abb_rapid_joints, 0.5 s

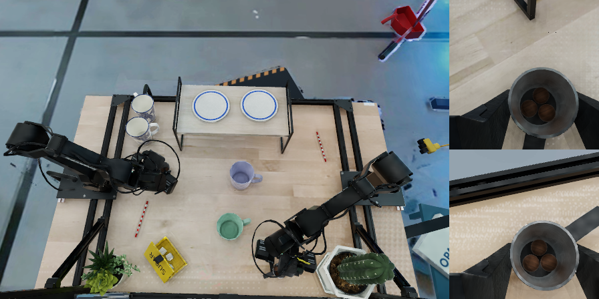R joints 32 106 53 -7 -25 -39, -275 -163 31, -60 14 -79, 22 98 1, 45. L joints -9 69 20 -22 -34 -61, 62 248 30, 51 -35 -79, -55 -83 1, 45. Camera -289 16 1026, 40 1 -92, 2 -100 0
T_ROB_R: MoveAbsJ [32.5,106.0,53.1,-7.1,-25.1,-38.5], vmax, fine, tool0;
T_ROB_R: g_MoveTo 44.8;
T_ROB_L: MoveAbsJ [-9.1,69.5,20.4,-22.3,-34.5,-60.6], vmax, fine, tool0;
T_ROB_L: g_MoveTo 44.6;

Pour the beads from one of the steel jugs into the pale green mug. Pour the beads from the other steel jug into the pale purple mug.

T_ROB_R: MoveAbsJ [32.5,105.9,53.0,-7.0,-25.1,-38.5], vmax, fine, tool0;
T_ROB_R: g_MoveTo 0.0;
T_ROB_L: MoveAbsJ [-5.6,67.8,31.3,-33.3,-28.9,-63.4], vmax, fine, tool0;
T_ROB_L: g_MoveTo 0.0;
